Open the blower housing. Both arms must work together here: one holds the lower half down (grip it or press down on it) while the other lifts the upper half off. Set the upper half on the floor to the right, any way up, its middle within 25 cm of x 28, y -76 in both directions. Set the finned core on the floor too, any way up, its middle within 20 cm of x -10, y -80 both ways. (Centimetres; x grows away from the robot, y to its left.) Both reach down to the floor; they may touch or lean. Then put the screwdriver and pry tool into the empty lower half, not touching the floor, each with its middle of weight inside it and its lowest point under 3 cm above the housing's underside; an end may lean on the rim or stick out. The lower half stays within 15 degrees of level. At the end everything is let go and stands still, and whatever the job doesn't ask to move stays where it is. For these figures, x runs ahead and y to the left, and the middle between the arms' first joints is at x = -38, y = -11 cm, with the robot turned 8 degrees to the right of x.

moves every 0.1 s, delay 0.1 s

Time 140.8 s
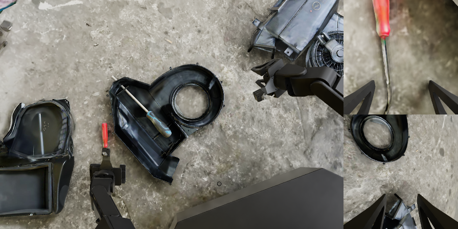C583 R561806316445578529461445574045e651754265 L439871244500593537600501497079e461766184

L513506497
L500500500500500500500
hold
hold
hold
L501501499500500500460
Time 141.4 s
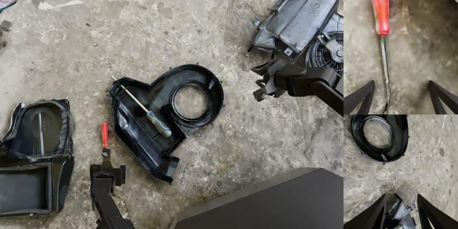C583 R561806316445578529461445574045e651754265 L439871244500593537600501497079e461766184

L501501499500500500460
L502501499500500500460
L501501499500500500460
L502500502501500499471
L502500501500500499484
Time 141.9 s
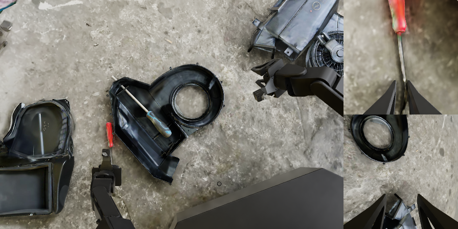C583 R561806316445578529461445574045e651754265 L439871244500593537600502497016e461766184

L500501499500500500484
L501501500500500500484
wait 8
L499499499500496500490
L497499498500493500490
L495497497501491499490
L497496497501491499490
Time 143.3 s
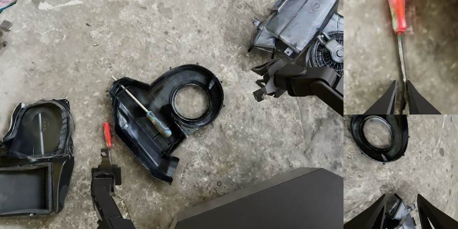C583 R561806316445578529461445574045e651754265 L438871244497593536600502504016e461767183

L497492497502494500490
L496488497
L495477499
L493468503
L496460506504501500490
